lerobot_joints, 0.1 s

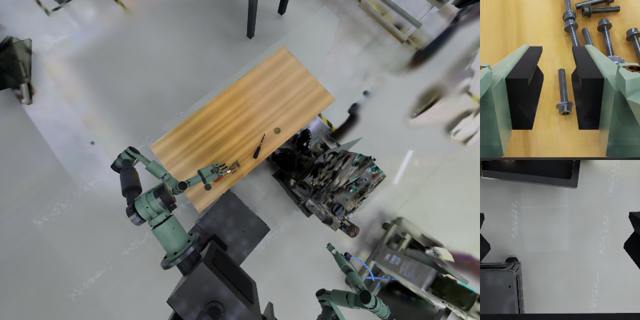R joints 117 -72 -64 -118 25 135 6, 404 -459 139, 26 0 -97, -2 -100 -1, 75. L joints 97 45 -20 -125 45 65 -93, 319 376 40, 72 -20 -66, -29 -96 -2, 18. Camera 311 221 1191, 10 9 -99, 68 -73 0
{"right_j1.pos": 116.6, "right_j2.pos": -72.0, "right_j3.pos": -63.6, "right_j4.pos": -118.2, "right_j5.pos": 25.2, "right_j6.pos": 135.4, "right_j7.pos": 5.9, "right_grip.pos": 100, "left_j1.pos": 96.8, "left_j2.pos": 45.3, "left_j3.pos": -20.0, "left_j4.pos": -125.3, "left_j5.pos": 45.3, "left_j6.pos": 64.7, "left_j7.pos": -93.1, "left_grip.pos": 23}

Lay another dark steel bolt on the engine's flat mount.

{"right_j1.pos": 116.6, "right_j2.pos": -72.0, "right_j3.pos": -63.6, "right_j4.pos": -118.2, "right_j5.pos": 25.2, "right_j6.pos": 135.4, "right_j7.pos": 5.9, "right_grip.pos": 100, "left_j1.pos": 98.6, "left_j2.pos": 52.0, "left_j3.pos": -26.4, "left_j4.pos": -125.2, "left_j5.pos": 37.6, "left_j6.pos": 66.4, "left_j7.pos": -85.9, "left_grip.pos": 25}
